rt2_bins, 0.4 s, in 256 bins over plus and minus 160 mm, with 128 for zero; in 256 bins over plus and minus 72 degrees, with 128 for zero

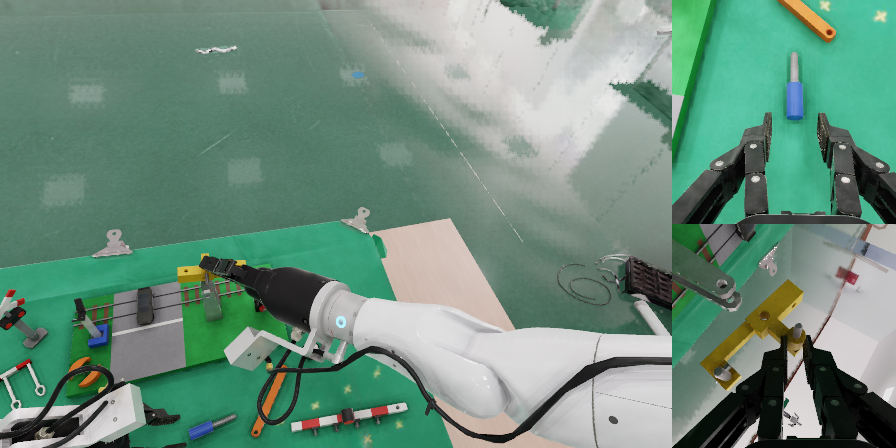R 605 8 192, 67 63 -40, 1 54 84, 14. L 408 94 49, 12 -61 -78, -98 -19 0, 38. Camera 231 -48 742, 59 -23 -77, -24 -97 9

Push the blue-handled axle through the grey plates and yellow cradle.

0 128 127 118 127 126 128 255 128 128 128 128 128 128 156
